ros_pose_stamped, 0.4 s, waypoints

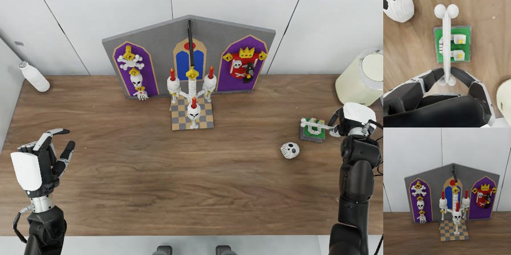R 489 -459 75, 0 -1 -100, 97 -24 0, 10, tips -7 141 175, -4 170 170, -12 129 110, -34 125 105, -51 127 109. L 397 317 233, 75 -58 -31, 44 9 89, 25, tips 53 133 169, 48 180 163, 41 131 105, 62 128 97, 78 128 96. Camera 149 0 849, 41 0 -91, -1 -100 0
right_pose: {position: {x: 0.4892, y: -0.4587, z: 0.0750}, orientation: {x: 0.788, y: 0.616, z: -0.003, w: 0.004}}
right_gripper: {position: 0.0096}
right_thumb: {thumb_x: -0.0066, thumb_y: 0.1411, thumb_z: 0.1747}
right_index: {index_x: -0.0041, index_y: 0.1703, index_z: 0.1696}
right_middle: {middle_x: -0.0123, middle_y: 0.1290, middle_z: 0.1105}
right_ring: {ring_x: -0.0341, ring_y: 0.1253, ring_z: 0.1050}
right_little: {little_x: -0.0508, little_y: 0.1270, little_z: 0.1089}
left_pose: {position: {x: 0.3972, y: 0.3170, z: 0.2333}, orientation: {x: 0.655, y: 0.478, z: 0.161, w: 0.563}}
left_gripper: {position: 0.0250}
left_thumb: {thumb_x: 0.0525, thumb_y: 0.1330, thumb_z: 0.1694}
left_index: {index_x: 0.0482, index_y: 0.1798, index_z: 0.1631}
left_middle: {middle_x: 0.0405, middle_y: 0.1313, middle_z: 0.1050}
left_ring: {ring_x: 0.0621, ring_y: 0.1280, ring_z: 0.0970}
left_little: {little_x: 0.0779, little_y: 0.1281, little_z: 0.0959}

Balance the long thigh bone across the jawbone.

right_pose: {position: {x: 0.4930, y: -0.4581, z: 0.0615}, orientation: {x: 0.785, y: 0.619, z: -0.002, w: 0.007}}
right_gripper: {position: 0.0000}
right_thumb: {thumb_x: -0.0067, thumb_y: 0.1403, thumb_z: 0.1750}
right_index: {index_x: -0.0041, index_y: 0.1707, index_z: 0.1698}
right_middle: {middle_x: -0.0123, middle_y: 0.1290, middle_z: 0.1103}
left_pose: {position: {x: 0.3973, y: 0.3172, z: 0.2328}, orientation: {x: 0.655, y: 0.477, z: 0.161, w: 0.563}}
left_gripper: {position: 0.0323}
left_thumb: {thumb_x: 0.0521, thumb_y: 0.1344, thumb_z: 0.1691}
left_index: {index_x: 0.0478, index_y: 0.1786, index_z: 0.1629}
